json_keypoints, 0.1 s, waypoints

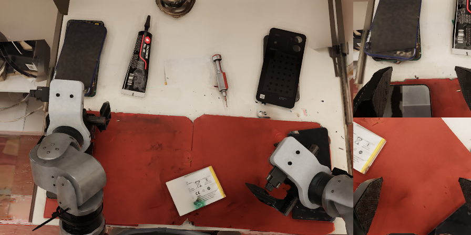R 213 -145 45, 41 56 -72, 81 -59 0, 81. L 313 167 52, 75 -3 -66, -4 -100 1, 66. Camera 97 -1 676, 30 1 -95, 4 -100 0
{"right": {"points": [164.3, -212.2, 131.4, 172.2, -115.5, 44.6, 254.0, -175.4, 44.5]}, "left": {"points": [222.9, 170.7, 130.2, 311.8, 123.7, 51.8, 315.0, 209.9, 51.2]}}

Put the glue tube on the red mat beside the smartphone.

{"right": {"points": [177.2, -199.0, 138.1, 161.8, -104.8, 49.2, 256.8, -142.5, 51.5]}, "left": {"points": [258.9, 150.4, 138.4, 342.0, 102.7, 54.4, 347.5, 188.1, 55.0]}}
